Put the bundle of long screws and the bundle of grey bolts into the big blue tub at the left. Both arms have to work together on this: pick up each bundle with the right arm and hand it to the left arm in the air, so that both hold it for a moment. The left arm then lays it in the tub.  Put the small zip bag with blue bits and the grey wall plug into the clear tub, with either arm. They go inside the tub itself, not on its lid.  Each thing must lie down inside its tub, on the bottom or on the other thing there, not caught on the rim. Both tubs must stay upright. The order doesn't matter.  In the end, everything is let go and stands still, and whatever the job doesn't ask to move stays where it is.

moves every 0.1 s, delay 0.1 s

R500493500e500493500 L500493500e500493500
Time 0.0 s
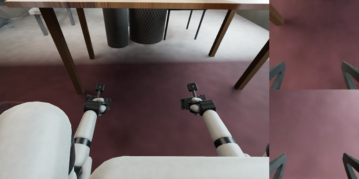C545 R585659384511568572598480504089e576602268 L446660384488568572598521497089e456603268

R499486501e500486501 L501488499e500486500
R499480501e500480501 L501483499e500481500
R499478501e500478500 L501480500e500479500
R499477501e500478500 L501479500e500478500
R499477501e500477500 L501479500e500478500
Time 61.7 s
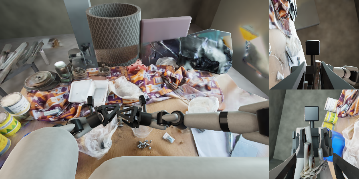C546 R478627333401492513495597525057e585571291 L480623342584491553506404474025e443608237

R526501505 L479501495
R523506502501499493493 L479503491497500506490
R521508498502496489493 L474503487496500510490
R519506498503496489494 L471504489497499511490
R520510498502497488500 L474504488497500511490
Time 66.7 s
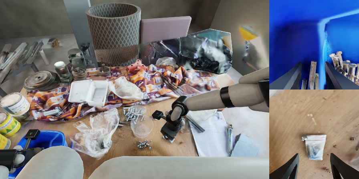C546 R542668329499600501567501574049e579552300 L386672306499593537600500503036e429596221

R502500499 L499477500
L500467501
L504467499
L503465498
L502467500
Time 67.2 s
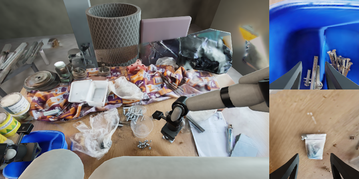C546 R542668328499600500567500574049e579552300 L385658307498592539600501504036e428594219

L502474499
L503487499e502501500
Re495495502 L503489499e503502500
Re494495503 L503488499
R498499502 L502484502
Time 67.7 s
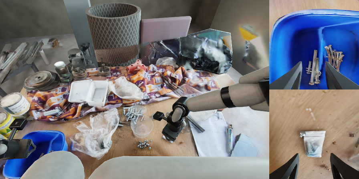C546 R544669327501600500566499575049e579552300 L385649306498593537600501503036e428592217

R494498503 L501487501
R498499501 L503491501
L503491501
L502491501
L502492501
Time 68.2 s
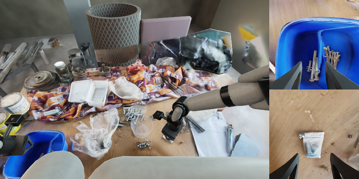C546 R543668329500600501567499574049e578551300 L385643306498592539600501503036e427592217

Re494495503 L502493500
Re494495503 L502495500
L502498500e502502501
R498499502 L503500500e502502501
hold
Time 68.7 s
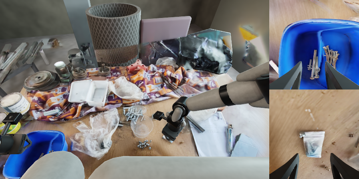C546 R543669328500600501567499574049e577550301 L385641306498592538600501503036e426591217

L503500501
L503500501
hold
hold
hold
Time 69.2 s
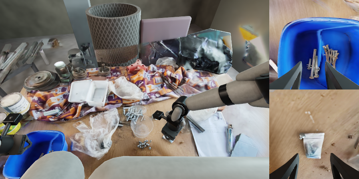C546 R543668329500600501567499574049e576550301 L386641306498593538600501503036e427591217

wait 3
R501502499
R501505499
R501506498499501500500
R500508498
R499508498
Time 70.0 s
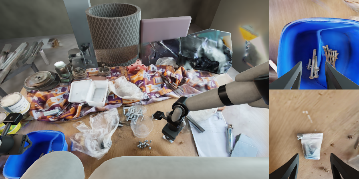C546 R544670329500600501568499574049e576551301 L386641306498593538600501503036e427591217

R499507498
R498507499
R499507500e493503502
R499507500e492502502
R499506499
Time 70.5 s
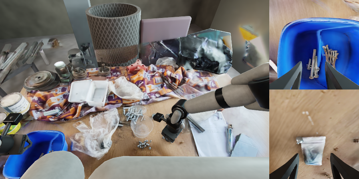C546 R544674328500600500568500573049e574553301 L386641306498593538600501503036e427591217

R498504502
R499505500
R499506498
R498506498
R498505499
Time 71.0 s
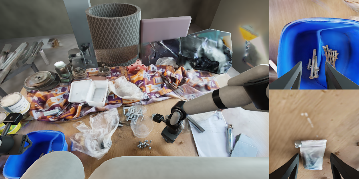C546 R544676328500600500568500573049e573554301 L386641306498593538600501503036e427591217

R500500500
hold
R500499499
hold
hold
hold
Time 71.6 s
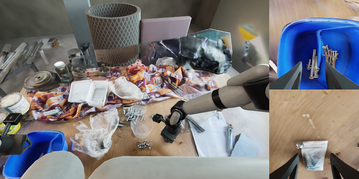C546 R543675328500600500568500573049e573554301 L386641306498593538600501503036e427591217

R500499500
R500499500500500500495
R501499500500500500495
R502499500500500499492
R501499500500500499492
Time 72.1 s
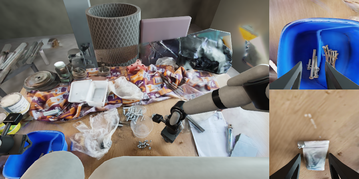C546 R543675328499600499568501573043e573554301 L386641306498593538600501503036e427591217

R500500500500500500492
R500500501500500500492
R500499501500500500492
R500499500500500500492
R501500500500500500495
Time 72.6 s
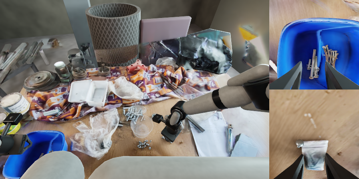C546 R543675328499600499568501573032e573554301 L386641306498593538600501503036e427591217

R500500500500500500495
R500500500500500500506
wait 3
R499486501500495501500
R497473501501491501500
R493464505502486502500
